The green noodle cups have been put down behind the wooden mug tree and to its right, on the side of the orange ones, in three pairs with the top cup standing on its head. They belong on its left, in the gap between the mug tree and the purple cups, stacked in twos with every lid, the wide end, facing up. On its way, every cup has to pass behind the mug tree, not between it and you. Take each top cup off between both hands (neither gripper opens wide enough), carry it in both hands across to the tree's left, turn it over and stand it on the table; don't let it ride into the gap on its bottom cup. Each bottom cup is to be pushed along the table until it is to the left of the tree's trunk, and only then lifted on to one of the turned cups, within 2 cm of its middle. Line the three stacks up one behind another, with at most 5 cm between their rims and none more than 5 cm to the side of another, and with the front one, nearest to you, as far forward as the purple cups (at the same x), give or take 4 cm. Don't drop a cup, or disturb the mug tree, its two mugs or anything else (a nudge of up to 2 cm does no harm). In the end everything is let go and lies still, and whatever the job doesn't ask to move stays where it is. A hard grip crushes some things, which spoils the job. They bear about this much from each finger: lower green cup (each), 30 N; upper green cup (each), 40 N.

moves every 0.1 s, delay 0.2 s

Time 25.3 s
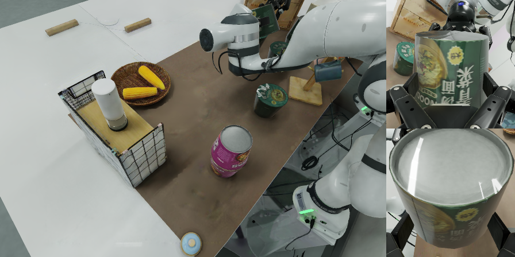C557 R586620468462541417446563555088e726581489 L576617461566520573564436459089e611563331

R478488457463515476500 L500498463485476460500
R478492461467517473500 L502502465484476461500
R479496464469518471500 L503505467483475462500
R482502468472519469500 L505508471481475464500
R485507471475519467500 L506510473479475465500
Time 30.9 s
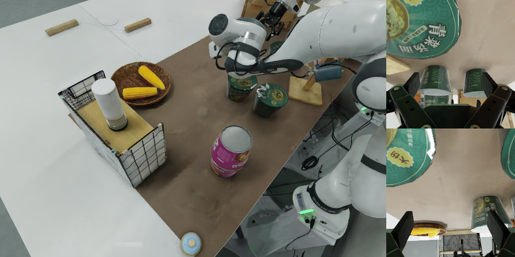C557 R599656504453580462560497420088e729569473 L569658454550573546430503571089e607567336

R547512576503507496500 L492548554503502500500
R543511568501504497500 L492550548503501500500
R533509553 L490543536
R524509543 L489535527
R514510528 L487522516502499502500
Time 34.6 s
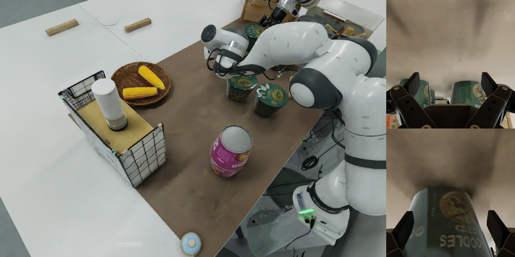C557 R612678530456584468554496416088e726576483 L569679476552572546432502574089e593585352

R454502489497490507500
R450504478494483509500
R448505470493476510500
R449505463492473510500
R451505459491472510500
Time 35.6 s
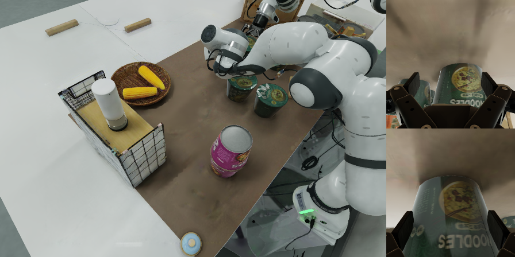C557 R586678502464572441583497445088e713594488 L569679476552572546433502574089e593585352

R484502478
R489502491
R492503499500502502500
R494503503500503502500
R494504504500503502500
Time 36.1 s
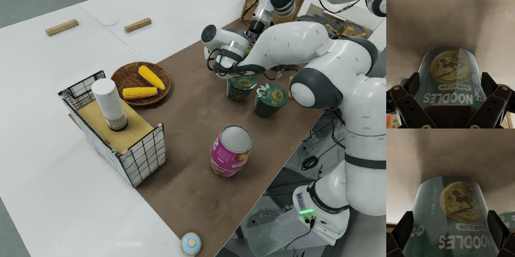C557 R582678491466571439586497449088e710596485 L569679476552572546433502574089e593585352

R494504504500503502500
R494504504500503502500
R495503502
R496502501
R498501500
hold
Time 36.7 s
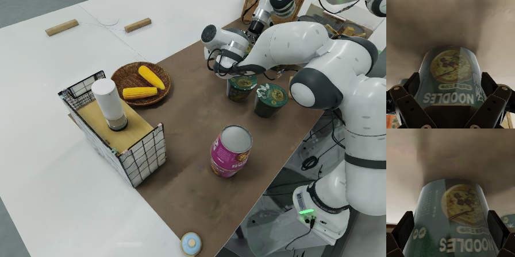C557 R581679492464572440585499448088e709596485 L569679476552572546433502574089e593585352

hold
hold
hold
hold
hold
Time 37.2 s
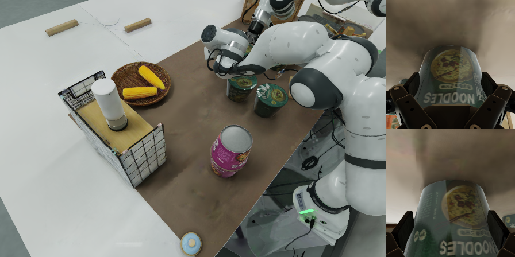C557 R580679492463571440585498447088e709596485 L569679476552572546433502574089e593585352

R499499496 L502500502
R498499492 L504500504
R495499489 L506500508
R494499487 L507500512
R494499489 L507499512
R495498491 L507499511
R496491492 L506492511
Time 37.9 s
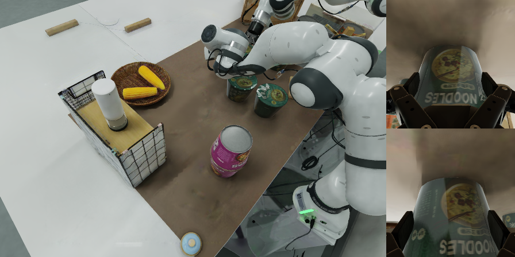C557 R580679490463570439585499447088e709596485 L569679476552572546433502574089e593585352

R496484492 L506485510
R497469488 L508469506
R499454484 L509456501
R503440472500498499500 L513443488499497499500
R509431461499496498500 L519435476499495499500
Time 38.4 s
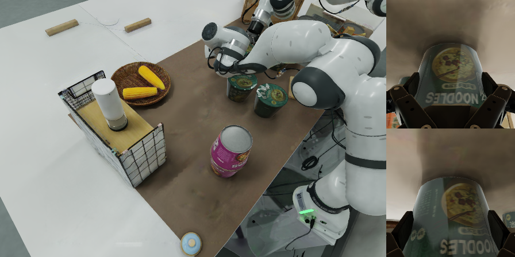C557 R579675490462570440585501448088e710594484 L569674476551572547433500574089e596581349

R514433447499493497500 L526438461498491499500
R518438438499490496500 L531444450497488500500
R521451429498487496500 L534455440496485500500
R522460423498485496500 L536465434496483501500
R523471420499484496500 L537475430496482501500
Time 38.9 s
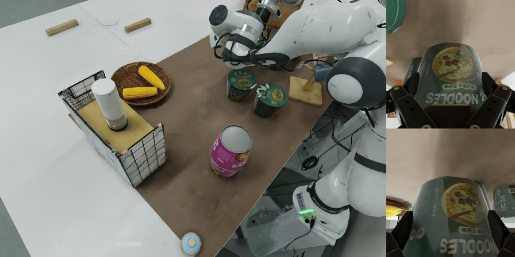C557 R581653477466570437589502455088e714585479 L572652463547573550427500569089e609567338

R523477418499484497500 L536482429496481502500
R523482418500483498500 L536487429496480503500
R523485418500482498500 L536489430496480503500
R523486419500481499500 L537489432496479503500
R523486420500481499500 L536489433497478503500
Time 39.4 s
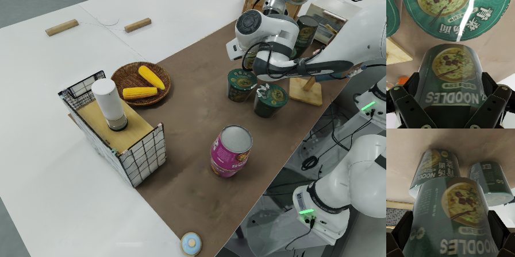C557 R586647453479568430596500471088e715579473 L579645438537576554417502555089e634556321

R523486421501480499500 L537488434497478502500
R524487421501480499500 L537487435498477502500
R522494431501483499500 L534493446499481502500
R521501441501487499500 L530498458500485501500
R517508460501492498500 L523502478501491500500
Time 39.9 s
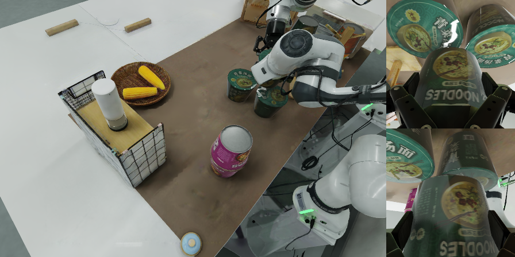C557 R593644424496567426600501495088e714578466 L590645407520581555405501532089e667559303

R513513476501495498500 L517504494502495499500
R509509488502497499500 L511499507503497498500
R505505494 L507495513503498498500
R502501497 L504491516503499499500
R501500497 L502489516
